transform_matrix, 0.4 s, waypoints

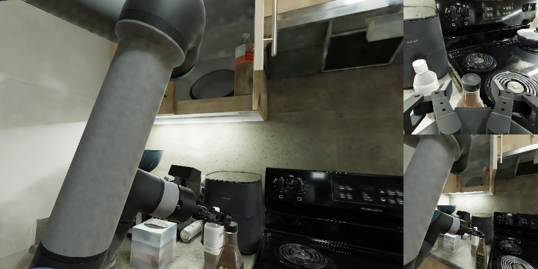R 472 -341 245, 80 -47 -38, -50 -86 1, 58. Camera -27 -488 412, 93 37 8, 36 -93 3
matrix: 0.334 -0.502 0.798 0.472 -0.186 -0.865 -0.466 -0.341 0.924 0.007 -0.382 0.245; gripper: 0.058

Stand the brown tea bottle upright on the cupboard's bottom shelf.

matrix: 0.334 -0.503 0.797 0.516 -0.186 -0.864 -0.467 -0.365 0.924 0.007 -0.382 0.210
